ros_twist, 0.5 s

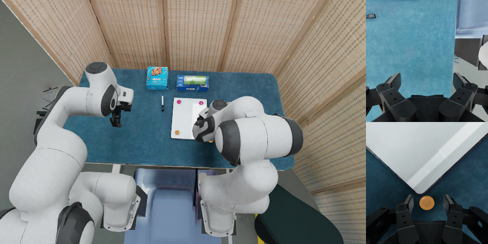R 371 -207 47, 0 -1 -100, 71 -70 0, 49. L 324 244 299, -1 0 -100, -100 -1 1, 85. Camera -119 -45 1124, 47 0 -88, 4 -100 2

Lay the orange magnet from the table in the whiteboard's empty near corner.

right_twist: {linear: {x: -0.022, y: -0.018, z: -0.002}, angular: {x: 0.00, y: -0.01, z: 0.10}}
right_gripper: {position: 0.049}
left_twist: {linear: {x: 0.000, y: 0.000, z: 0.000}, angular: {x: 0.00, y: 0.00, z: 0.00}}
left_gripper: {position: 0.085}
